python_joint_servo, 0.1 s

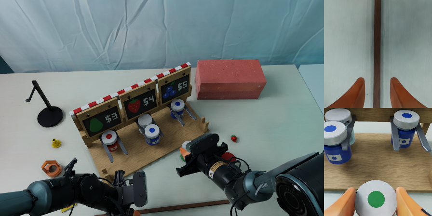R joints 22 102 -18 -6 -49 4, 323 -145 84, 77 40 -50, 46 -89 -1, 46. L joints -51 95 -39 -45 24 76, 161 18 60, 3 -43 -90, -100 -6 0, 29. Camera -13 -46 746, 59 -3 -80, -5 -100 0
right.servo_j([0.387, 1.784, -0.306, -0.106, -0.862, 0.065])
right.gripper.move(0.046)
left.servo_j([-0.895, 1.652, -0.682, -0.785, 0.413, 1.322])
left.gripper.move(0.029)

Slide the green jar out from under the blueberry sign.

right.servo_j([0.458, 1.813, -0.261, -0.017, -0.943, 0.039])
right.gripper.move(0.000)
left.gripper.move(0.030)
